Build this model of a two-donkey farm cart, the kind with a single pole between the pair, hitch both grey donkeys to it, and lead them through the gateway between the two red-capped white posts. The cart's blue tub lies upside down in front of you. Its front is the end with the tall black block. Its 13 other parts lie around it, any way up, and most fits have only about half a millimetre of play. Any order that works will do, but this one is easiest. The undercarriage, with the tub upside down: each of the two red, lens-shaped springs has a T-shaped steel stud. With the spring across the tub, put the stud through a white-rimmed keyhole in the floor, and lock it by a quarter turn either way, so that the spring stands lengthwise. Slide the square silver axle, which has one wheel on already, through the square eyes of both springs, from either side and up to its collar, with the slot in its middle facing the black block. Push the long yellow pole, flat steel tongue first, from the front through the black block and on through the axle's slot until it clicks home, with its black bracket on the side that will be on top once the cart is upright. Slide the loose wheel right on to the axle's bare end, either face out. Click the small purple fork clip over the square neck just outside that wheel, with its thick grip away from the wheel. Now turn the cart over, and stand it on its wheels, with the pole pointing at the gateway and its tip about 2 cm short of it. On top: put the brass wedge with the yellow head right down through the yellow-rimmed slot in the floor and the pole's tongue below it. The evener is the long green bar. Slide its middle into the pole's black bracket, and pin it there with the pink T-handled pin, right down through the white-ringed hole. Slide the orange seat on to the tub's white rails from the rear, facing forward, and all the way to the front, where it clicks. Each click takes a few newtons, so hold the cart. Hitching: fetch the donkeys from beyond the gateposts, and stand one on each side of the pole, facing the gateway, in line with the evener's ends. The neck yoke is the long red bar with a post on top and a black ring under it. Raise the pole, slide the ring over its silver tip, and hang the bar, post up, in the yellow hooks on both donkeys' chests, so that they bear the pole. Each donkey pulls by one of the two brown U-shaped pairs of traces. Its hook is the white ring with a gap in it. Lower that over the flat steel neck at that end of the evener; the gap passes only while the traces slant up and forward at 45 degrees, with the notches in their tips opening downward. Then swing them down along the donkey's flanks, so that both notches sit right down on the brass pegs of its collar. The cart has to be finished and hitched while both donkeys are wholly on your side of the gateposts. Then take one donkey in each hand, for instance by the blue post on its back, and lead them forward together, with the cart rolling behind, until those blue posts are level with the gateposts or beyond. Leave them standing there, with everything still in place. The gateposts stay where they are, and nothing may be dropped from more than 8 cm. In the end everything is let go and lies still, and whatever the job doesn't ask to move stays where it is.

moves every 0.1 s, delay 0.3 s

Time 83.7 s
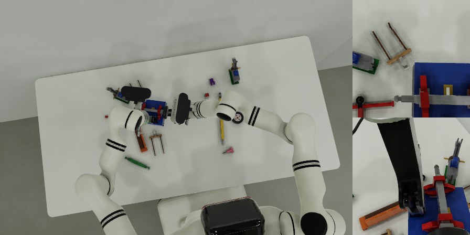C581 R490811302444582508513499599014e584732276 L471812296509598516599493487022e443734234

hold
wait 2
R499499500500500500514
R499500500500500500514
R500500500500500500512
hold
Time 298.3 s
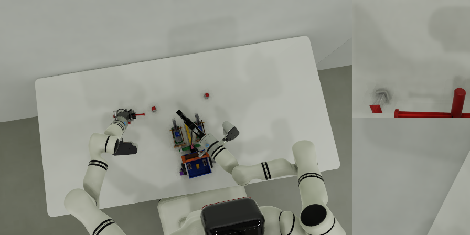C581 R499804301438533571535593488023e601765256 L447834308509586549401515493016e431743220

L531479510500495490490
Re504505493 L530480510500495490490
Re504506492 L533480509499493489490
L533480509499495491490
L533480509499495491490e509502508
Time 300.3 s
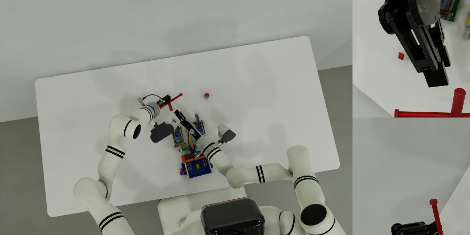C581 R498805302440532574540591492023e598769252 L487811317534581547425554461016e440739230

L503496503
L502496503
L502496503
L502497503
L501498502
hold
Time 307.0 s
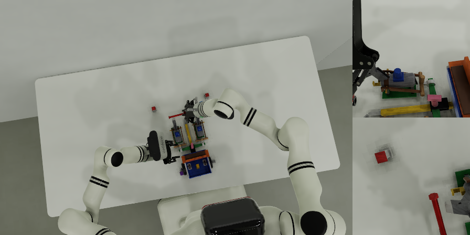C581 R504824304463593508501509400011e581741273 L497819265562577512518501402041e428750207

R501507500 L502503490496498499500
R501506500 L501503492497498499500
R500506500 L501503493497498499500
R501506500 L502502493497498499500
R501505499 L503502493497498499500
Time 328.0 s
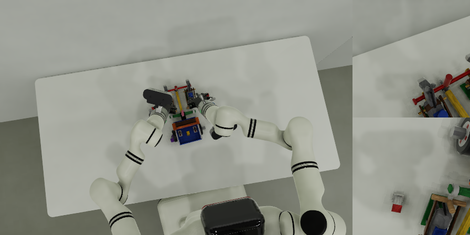C581 R514819320475586544413500450025e586741274 L487819313512587548597500475025e449752229

L498501499
hold
hold
hold
hold
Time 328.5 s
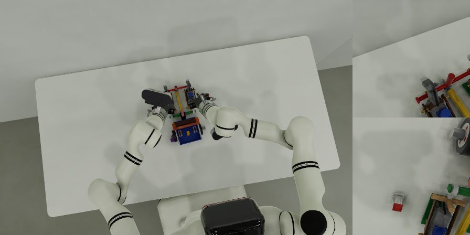C581 R514818320475586544413500450025e586741274 L486819313512587548597500475025e448751228

hold
hold
hold
hold
hold
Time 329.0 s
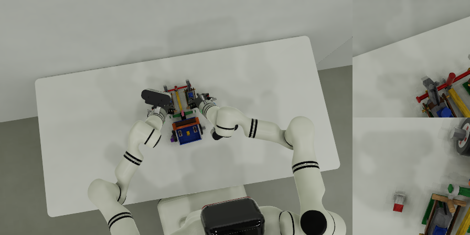C581 R514818320475586544413500451025e587741274 L486819313512587548597500475025e448752228

hold
hold
hold
hold
hold
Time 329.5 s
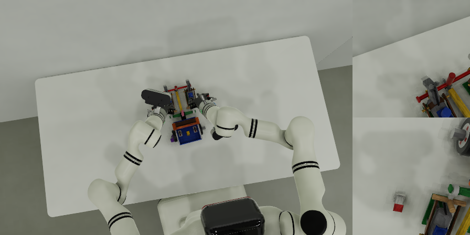C581 R514818320475586544413500451025e587741274 L486819313512587548597500475025e448752228

done
